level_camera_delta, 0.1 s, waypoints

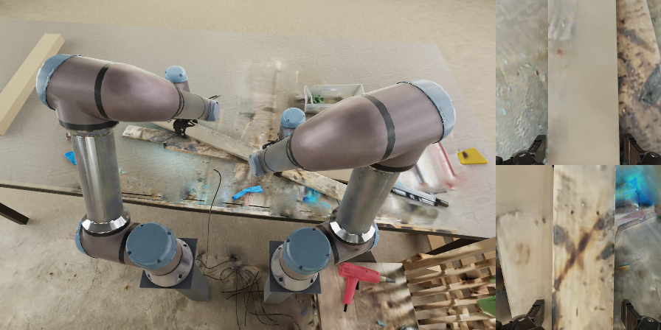R 161 955 579, 1 100 0, -44 0 -90, 88. L -244 956 775, 0 100 0, -44 0 -90, 88. Camera 976, 2 85 53, 100 -2 0

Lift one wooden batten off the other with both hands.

R501500500500500501496 L500499499500500499496
